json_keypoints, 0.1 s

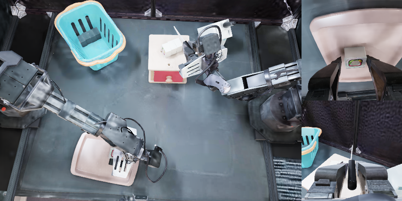R 162 -119 195, 85 46 -27, 49 -87 4, 12. L -168 100 23, 3 32 -95, -99 13 1, 44. Camera -283 -21 827, 36 1 -93, 6 -100 1
{"right": {"points": [60.1, -174.1, 228.1, 153.7, -105.1, 194.6, 169.3, -133.0, 195.8]}, "left": {"points": [-171.7, 61.6, 136.2, -199.2, 104.3, 22.9, -136.0, 96.2, 22.5]}}

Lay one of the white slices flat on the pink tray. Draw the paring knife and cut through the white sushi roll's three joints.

{"right": {"points": [60.0, -174.2, 227.9, 156.6, -110.3, 194.9, 166.3, -127.8, 195.6]}, "left": {"points": [-173.0, 54.1, 165.3, -204.3, 96.7, 51.9, -134.0, 87.7, 51.2]}}
